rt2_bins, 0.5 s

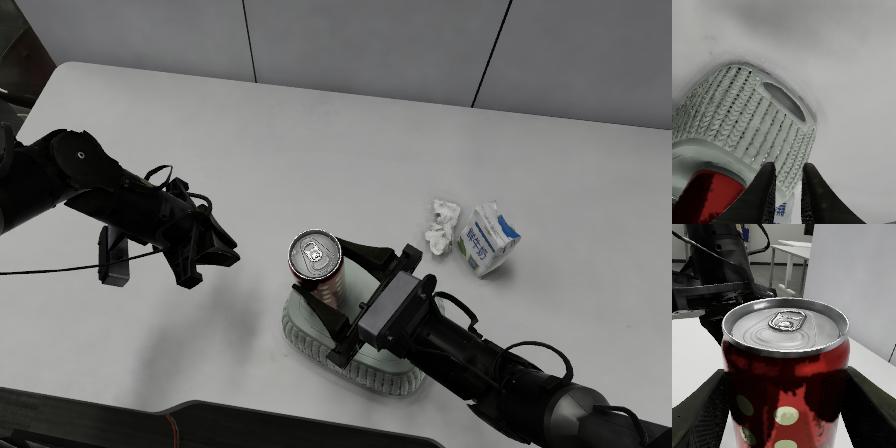R 248 15 213, 45 89 -6, 89 -44 12, 57. L 278 144 146, 12 -52 -84, 88 44 -15, 13. Camera 34 -39 710, 48 9 -87, 18 -98 0

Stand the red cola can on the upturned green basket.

0 125 129 128 128 128 128 215 128 128 128 128 128 128 225
